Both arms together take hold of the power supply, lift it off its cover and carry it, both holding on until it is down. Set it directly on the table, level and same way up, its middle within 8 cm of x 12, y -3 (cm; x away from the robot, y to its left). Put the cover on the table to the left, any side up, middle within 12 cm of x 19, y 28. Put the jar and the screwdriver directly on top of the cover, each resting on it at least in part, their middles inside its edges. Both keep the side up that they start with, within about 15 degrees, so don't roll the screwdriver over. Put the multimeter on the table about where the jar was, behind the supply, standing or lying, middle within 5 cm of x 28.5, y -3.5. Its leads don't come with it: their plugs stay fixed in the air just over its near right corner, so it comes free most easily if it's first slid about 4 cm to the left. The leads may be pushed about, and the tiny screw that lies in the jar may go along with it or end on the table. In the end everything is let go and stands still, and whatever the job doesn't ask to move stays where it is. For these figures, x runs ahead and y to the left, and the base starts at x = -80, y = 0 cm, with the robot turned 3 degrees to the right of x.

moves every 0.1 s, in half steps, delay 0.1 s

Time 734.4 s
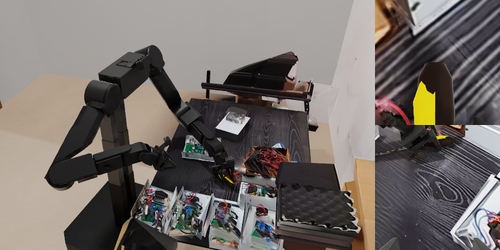C534 R481756549572562530538500408049e378724496 L547810576535578449418500443053e497760670

L502502504
hold
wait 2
L501500502500502500460
L501500502500502500460
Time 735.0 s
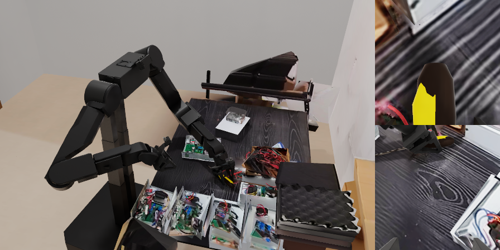C534 R481756549572562530538500408049e378724496 L547811575534579449417500444047e497760669

L502502504502500499460
L501500502500500500477
L501500502500500500478
L501500502500500500478
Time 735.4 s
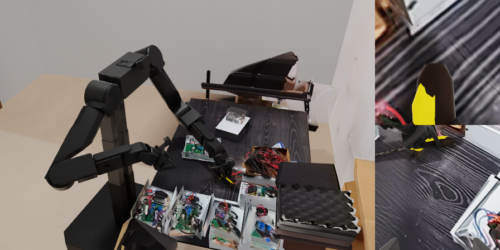C534 R481756549572562530538500408049e378724496 L547811575534579449417500444023e498760669

L497470503
L493438505
L488406503
L484390498494502496490
L484398494492502497490
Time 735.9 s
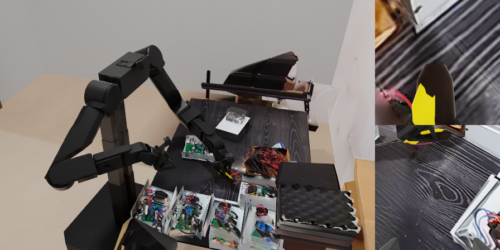C534 R481756549572562530538500408049e378724496 L545802577533581453417501444023e498759672

L490410496490502496490e493504509
L497444499492500497490e492504508
L503468501493498499490
L496490502
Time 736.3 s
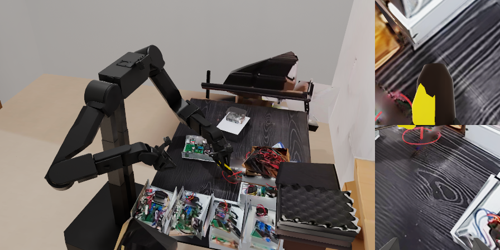C534 R481756549572562530538500408049e378724496 L544790577534580450417500445023e498759673

L498490501
L498490501
L498490501
L498492501
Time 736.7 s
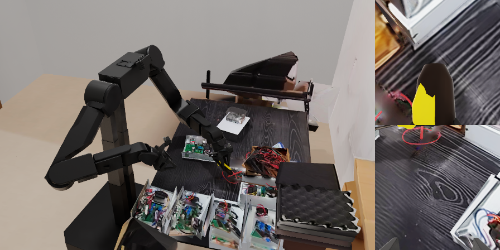C534 R481756549572562530538500408049e378724496 L544789577534579449417500444023e498759673

L498496501
hold
hold
hold
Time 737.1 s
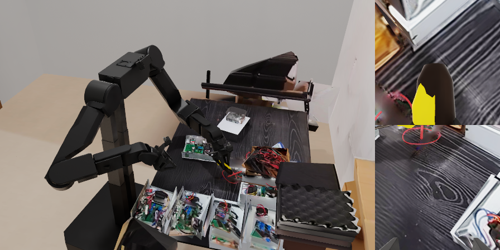C534 R481756549572562530538500408049e378724496 L544789577534579449417500444023e498759674

L506500526500496500490
L511500552500494500490
L517502575502490499490
L518500579502490499490
L514496570498490501490
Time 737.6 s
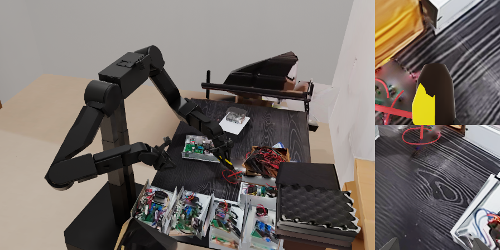C534 R481756549572562530538500408049e378724496 L546789587537579451420501440023e496759681

L513494568497490499490
L515496572500490500490
L513498573500492500490
L518496573499492498490
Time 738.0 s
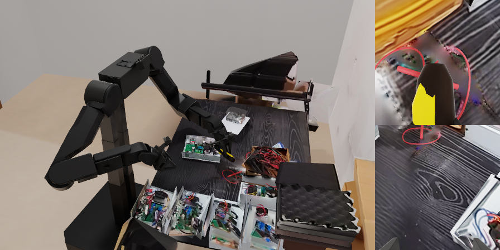C534 R481756549572562530538500408049e378724496 L549789603540579454425500434023e493758693

L516496574498490501490
L516498574500490500490
L515496572500490500490
L515498572500490500490
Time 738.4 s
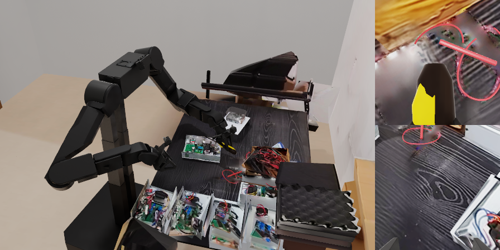C534 R481756549572562530538500408049e378724496 L552789616543579457429500430023e490756702

L518498573499490498490e475488543
L516498574500490500490e475488543
L514498574498490501490
L516496574500492500490
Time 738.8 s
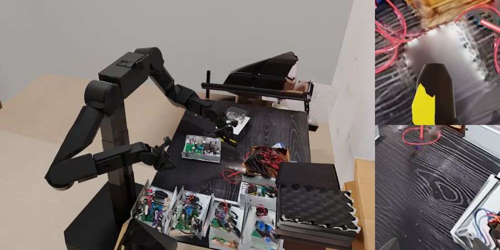C534 R481756549572562530538500408049e378724496 L555789630546579460434500425023e485753711

L519498577500490500490
L518498573500490500490
L517502575501490502490
L516504578501490502490
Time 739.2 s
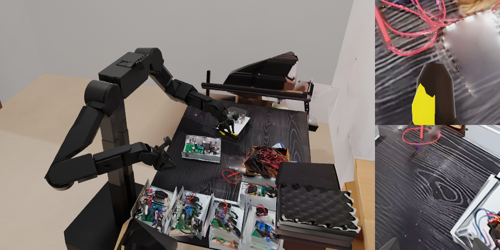C534 R481756549572562530538500408049e378724496 L558788645548579462438499421023e482748721

L520506583502488499490
L520510585503486501490
L519514585503486503490
L519512587502486504490
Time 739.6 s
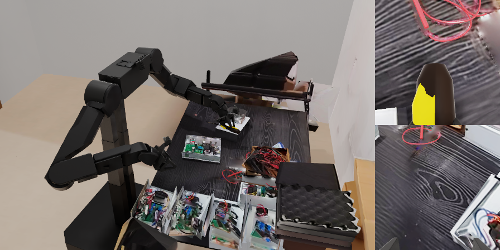C534 R481756549572562530538500408049e378724496 L561787659552578465444500417023e479743728

L518510584502488504490
L516512563503490503490
L511524547503492503490
L509532537501494502490
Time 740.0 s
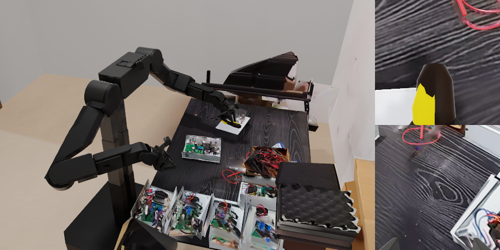C534 R481756549572562530538500408049e378724496 L564787669553578468447501415023e477740732

L507538543502492504490e489506500
L507532543502492506490e491504499
L505530528500492504490
L502530514
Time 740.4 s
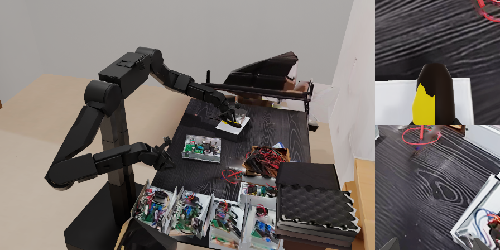C534 R481756549572562530538500408049e378724496 L565790674554579469449501414023e475740732

L499532509
L499534507
L499536507
L498536505
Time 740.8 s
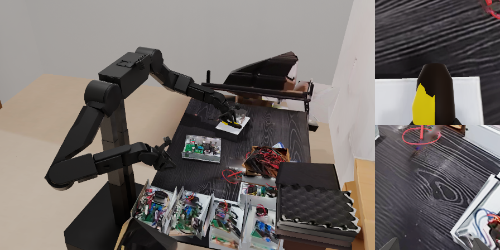C534 R481756549572562530538500408049e378724496 L566793676554578469450500413023e475740732

L497528503
L496522502
L496518502
L498518501
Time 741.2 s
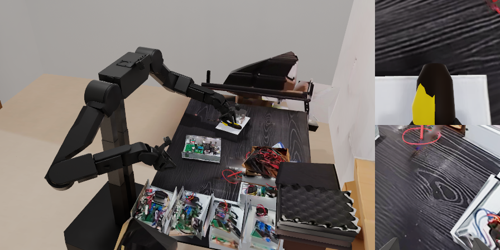C534 R481756549572562530538500408049e378724496 L566794676554578469451500413023e475741731

L497518499
L496516500
L499506498
L499506498500500500516
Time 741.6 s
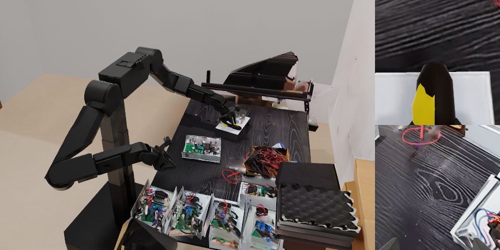C534 R481756549572562530538500408049e378724496 L566796677554579470451500413023e475741731

L499506498500500500516
L497506499501500502514
hold
L503494503
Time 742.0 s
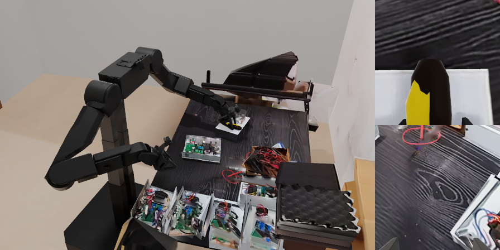C534 R481756549572562530538500408049e378724496 L565797676553579470451499413037e475741731

L503494503
L503494503
L503496501
L502496499
L502496499
L502496499
L502496499
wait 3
L502464499
L501430497
L513402475498500494540
L520398459498496494540
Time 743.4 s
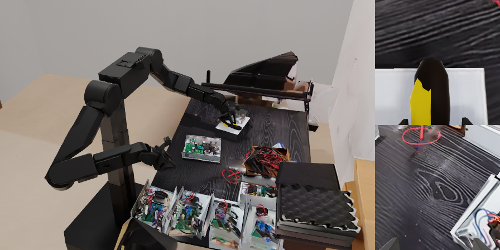C534 R481756549572562530538500408049e378724496 L565792677552581472453500412043e476740731

L524426433497496497530
L525448420494496496510
L520480413496494500500
L513496412497496503500
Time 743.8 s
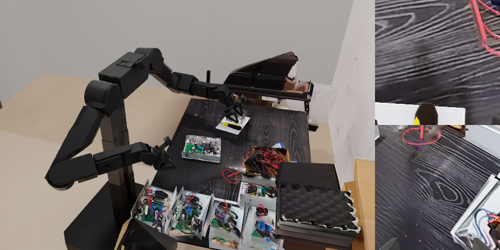C534 R481756549572562530538500408049e378724496 L572778667555580477460501408079e483742725

L517496412497496503500
L525494420498492501500
L524500423497492503500
L520508424499492507500
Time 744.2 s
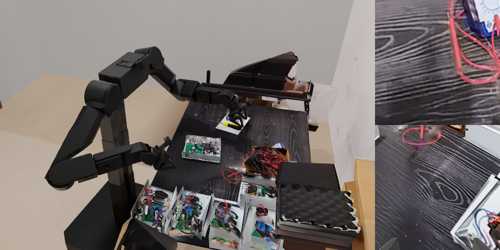C534 R481756549572562530538500408049e378724496 L576775654557579479464500407079e491747715

L522506428500492506500
L523504425500492504500
L523504425500490504500
L521508426500492506500
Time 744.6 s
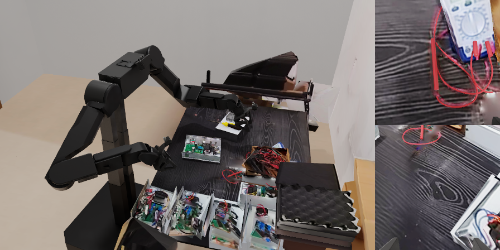C534 R481756549572562530538500408049e378724496 L582773639557580484472500404079e500750699

L523508425500492506500
L522506432500492506500
L513510453500496506500
L510510461502496504500
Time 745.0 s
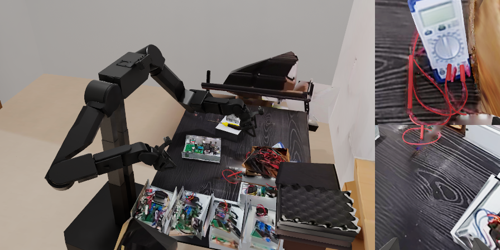C534 R481756549572562530538500408049e378724496 L586771626556581485476499403079e506750687

L509514470502494506500
L509510459500496506500
L507506460
L501510478
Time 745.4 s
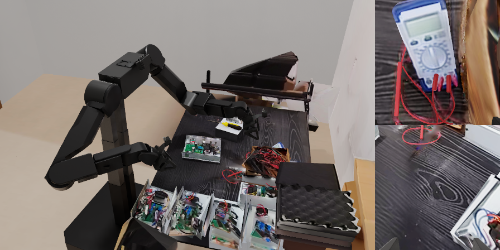C534 R481756549572562530538500408049e378724496 L589771621556582488480499402079e509749681

L500512485502498504500
L500512485
L501508476501498502500
L503506475
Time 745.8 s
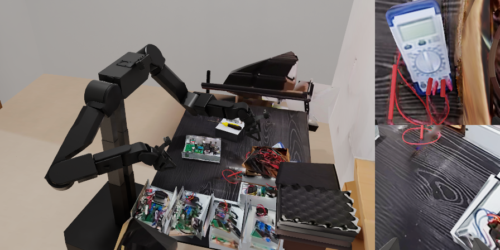C534 R481756549572562530538500408049e378724496 L590771620556582489482499402079e510748678

L501510478502498504500e513490484
L502510480e515488483
L499508483
L496510491
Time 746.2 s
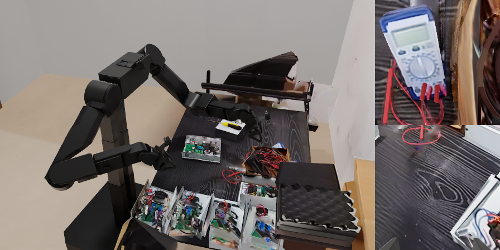C534 R481756549572562530538500408049e378724496 L591770617556582491484500401079e512747675

L492514492
L492514492
L492514492
L492514490
L494510492
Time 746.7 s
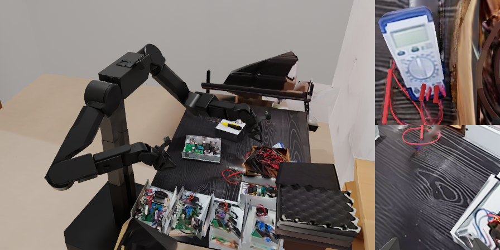C534 R481756549572562530538500408049e378724496 L591771617556582491484500401079e512746675

L496508495
L497504499
hold
hold
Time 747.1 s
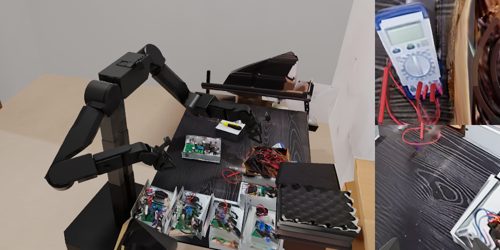C534 R481756549572562530538500408049e379724496 L591772616555583490483500401079e513746674

B505502500
B508506500
B511509500
B514511500
B515513500
B515513500
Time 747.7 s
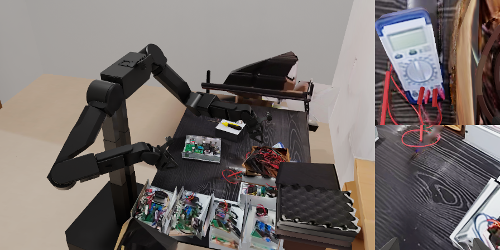C534 R484756550572562530538500408049e381724497 L594772616555583490483500401079e516746675

B515513500
B515513500
B515513500
B515513500
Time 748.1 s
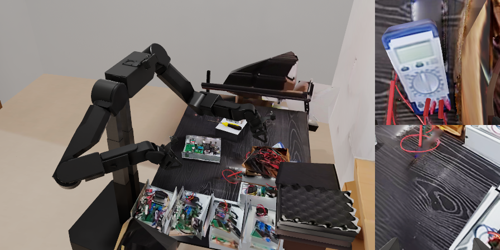C534 R488756551572562530538500408049e385724498 L598772618555583490483500401079e519746676

B515514500
B515514500
B515514500
B515514500
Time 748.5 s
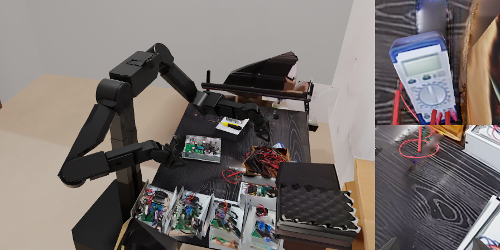C534 R492756552572562530538500408049e390724500 L602772619555583490483500401079e524746678

B512510500
B508507500
B505504500
hold
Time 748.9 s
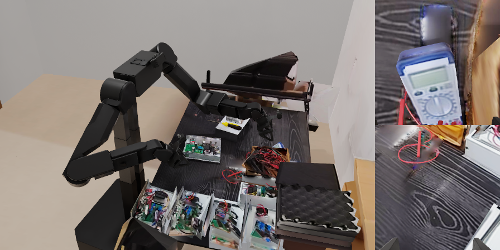C534 R496756554572562530538500408049e393724501 L606772621555583490483500401079e528746679

hold
hold
L515520500500500506500
L529538503504500514500
L542552508505498517500
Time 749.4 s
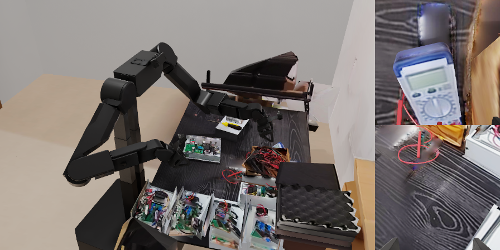C534 R496756554572562530538500408049e394724501 L607774620553584490482500402079e529746678

L545552503503498518500
L534560503502496514500
L523562503502496510500
L512556503501496508500
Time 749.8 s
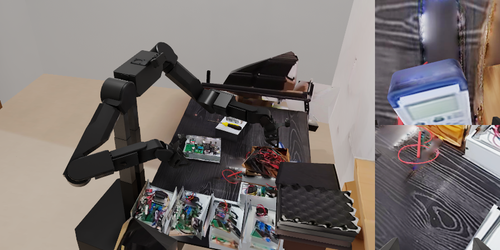C534 R496756554572562530538500408049e394724501 L615786620545589492481501402079e533741672

L507546501500496504500
L510534498
L509530496
L507530497
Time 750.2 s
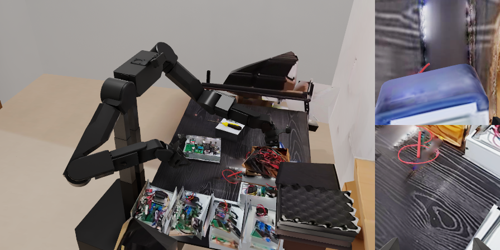C534 R496756554572562530538500408049e394724501 L616793621544589493482501402079e533741670

L507528497
L506516498
L501506497
L503496497
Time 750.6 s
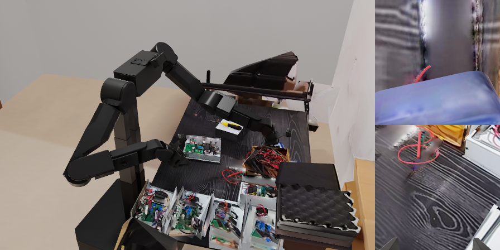C534 R496756554572562530538500408049e394724501 L617798621544590494482502402079e534740667

L504494494
L504494494
L504494494
L502496495498500501460
L500498496500500500460
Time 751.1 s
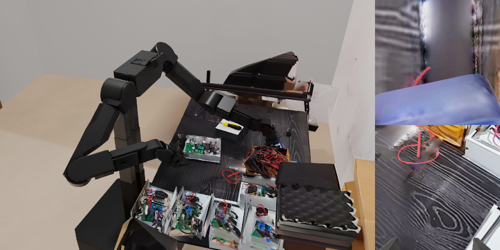C534 R496756554572562530538500408049e394724501 L617798621544590493483501402072e534740667

L499500498500500500460
L497500499500500500460
L498500501500500500460
L499500498500500500460
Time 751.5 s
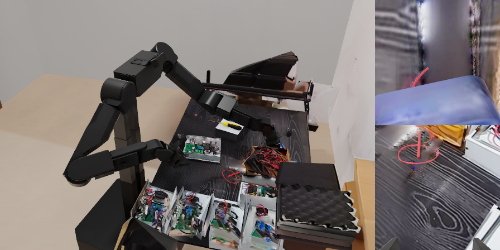C534 R496756554572562530538500408049e394724501 L617798620544590493483501402054e534739667

L504498520500504500490
L507496543500508500490
L513492566500508500490
L517488586501506497490
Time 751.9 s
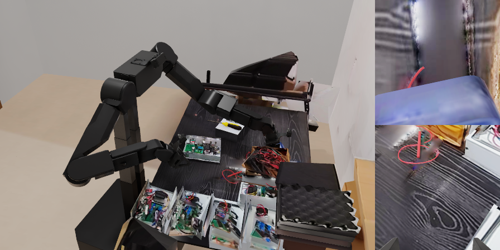C534 R496756554572562530538500408049e394724501 L617797621542590489477499403054e534740670

L502456571501506491490
L484422544498510486490
L481402510493514479490
L487400499493514479490
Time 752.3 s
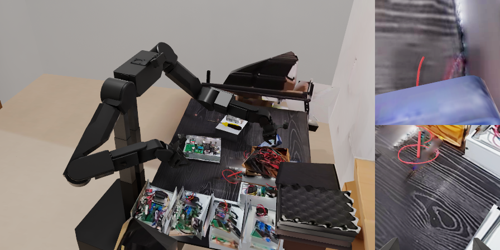C534 R496756554572562530538500408049e394724501 L615793634543590489473501404054e531742683

L497428499496508484490
L503462503498502490490
L502486506
L500490506
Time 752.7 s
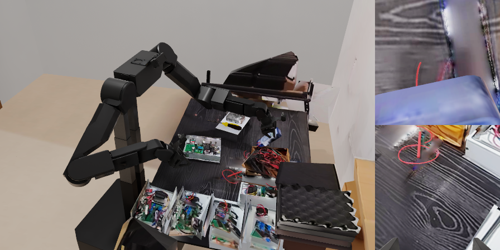C534 R496756554572562530538500408049e394724501 L614783634548586484470500405054e529744688

L502490506
L502490506
L502490506
L502494506
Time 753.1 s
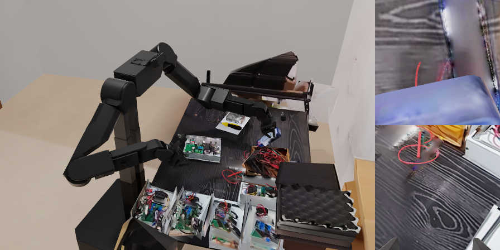C534 R496756554572562530538500408049e394724501 L613782633549586484469500405054e528744689

L502498504
hold
hold
L477500507
L456500514500502500490
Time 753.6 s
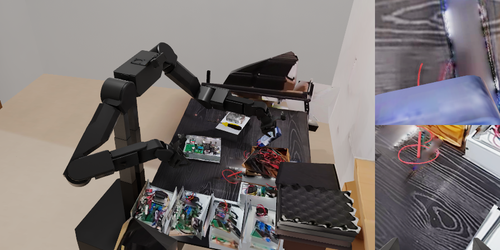C534 R496756554572562530538500408049e394724501 L613782634549586484470500405054e528744690

L438504517
L433502517500504500490
L434494513
L436490512498504496490
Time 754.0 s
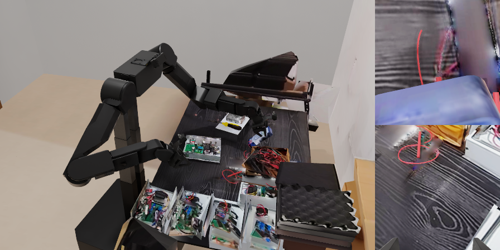C534 R496756554572562530538500408049e394724501 L599784639547587484469499405054e520749698

L436492507498504496490
L435496506501504497490
L433502491
L435504480500504500490
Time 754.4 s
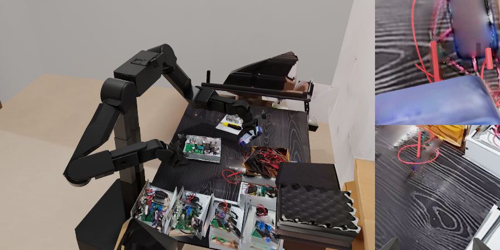C534 R496756554572562530538500408049e394724501 L587784641548586484468500405054e512753703

L437510459501506502490
L443516446
L447524425498506505490
L450526417499506507490
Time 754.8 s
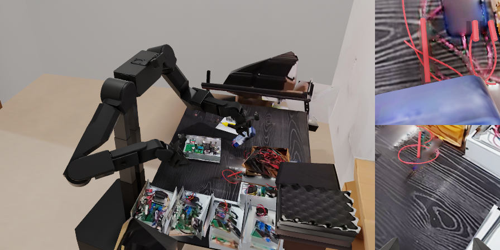C534 R496756554572562530538500408049e394724501 L578786635547587485468500405054e508756702

L460524421500506504490
L467524427500504504490e510510452
L479520450e515502468
L487520460503504503490
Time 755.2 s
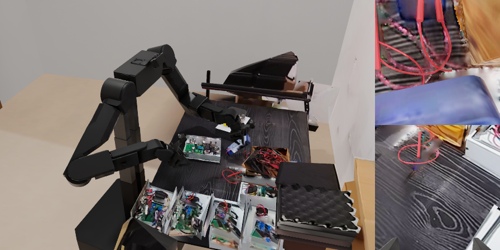C534 R496756554572562530538500408049e394724501 L571789625544588483467499406054e508759695

L492524464
L491526463502500506490
L486524462
L494514474
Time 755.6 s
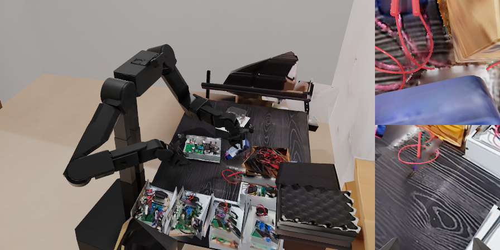C534 R496756554572562530538500408049e394724501 L569792619542589484467498406054e508760691

L498516486
L502520488
L497524488503502503490e511494491
L494526485504502505490e511494491
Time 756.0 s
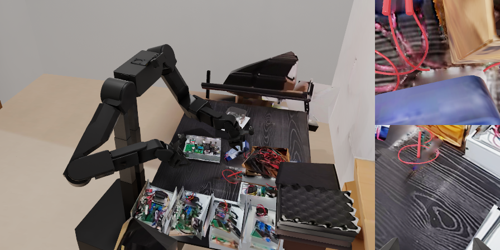C534 R496756554572562530538500408049e394724501 L569794619543589484467499406054e508761690

L496524486503504503490
L504518494
L500516494
L498512494
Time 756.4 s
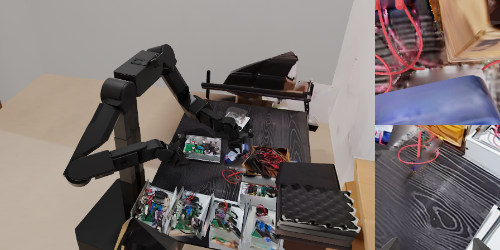C534 R496756554572562530538500408049e394724501 L569797618543589484466500406054e509760689

L498510494
L498510494
L497510493
L497510493
L497506493502500504527
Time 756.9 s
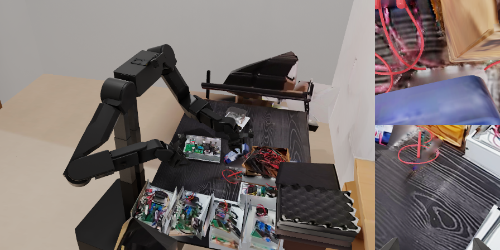C534 R496756554572562530538500408049e394724501 L569797618542589485466500406054e509760689

L499504492501500502527
L499502492500500500525
L495506498501500502506
L496506502
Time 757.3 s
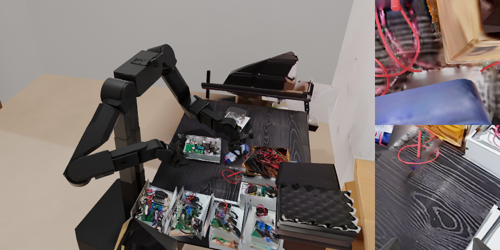C534 R496756554572562530538500408049e394724501 L569797617542589485466500406079e509760688

L499504503
L498504501
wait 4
L494468502
L489434505
